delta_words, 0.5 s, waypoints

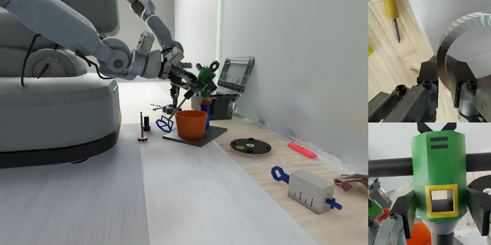R 53 78 784, 86 31 42, 28 41 -87, 50. L -48 256 1189, 0 100 0, -15 0 -99, 11. Camera 331, 0 27 96, 100 0 0

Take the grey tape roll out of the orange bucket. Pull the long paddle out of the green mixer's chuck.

R up 7 away 9 ccw 1 tipright 3 close 41 L left 7 down 15 away 16 cw 1 close 11
